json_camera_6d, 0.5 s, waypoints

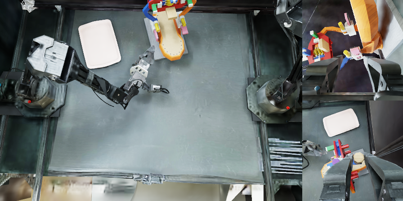R 66 -424 706, -71 18 68, 5 -95 29, 17. L -1 -197 911, 51 -83 23, -27 10 96, 39. Camera 937, 1 -28 -96
{"right": {"position": [0.066, -0.424, 0.706], "rotation": [-0.705, -0.239, -0.668, 0.046, -0.955, 0.294], "gripper": 0.017}, "left": {"position": [-0.001, -0.197, 0.911], "rotation": [0.818, 0.549, 0.171, -0.267, 0.100, 0.958], "gripper": 0.039}}

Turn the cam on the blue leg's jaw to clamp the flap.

{"right": {"position": [0.066, -0.424, 0.706], "rotation": [-0.704, -0.239, -0.669, 0.045, -0.955, 0.294], "gripper": 0.000}, "left": {"position": [0.000, -0.200, 0.922], "rotation": [0.859, 0.500, -0.105, -0.023, 0.243, 0.970], "gripper": 0.040}}
